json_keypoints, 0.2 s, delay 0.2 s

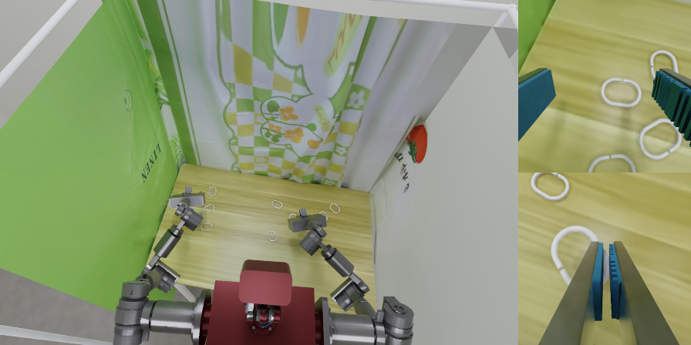R 490 -151 61, 54 15 -83, 26 -97 -1, 4. L 562 360 83, 63 10 -77, 17 -99 1, 74. Camera -97 14 1341, 54 3 -84, 7 -100 1
{"right": {"points": [425.9, -168.8, 161.0, 487.1, -139.0, 61.4, 493.4, -162.6, 61.2]}, "left": {"points": [486.6, 347.8, 175.1, 570.2, 314.1, 83.1, 554.2, 406.2, 82.4]}}

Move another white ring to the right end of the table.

{"right": {"points": [415.1, -315.5, 134.8, 482.2, -322.9, 35.1, 476.9, -342.1, 34.9]}, "left": {"points": [486.6, 347.7, 175.2, 570.1, 314.0, 83.1, 554.2, 406.3, 82.5]}}
